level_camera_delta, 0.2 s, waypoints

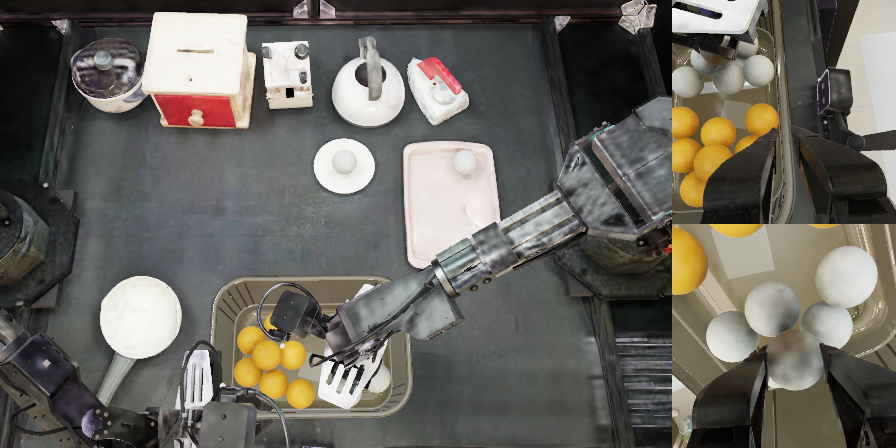R 44 813 111, 3 100 -1, 40 0 92, 32. L -77 741 34, 70 71 8, 2 9 -100, 7. Camera 867, 1 93 35, 100 -1 0

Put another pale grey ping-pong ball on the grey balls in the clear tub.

R499498500500500501480 L500500500500500500493
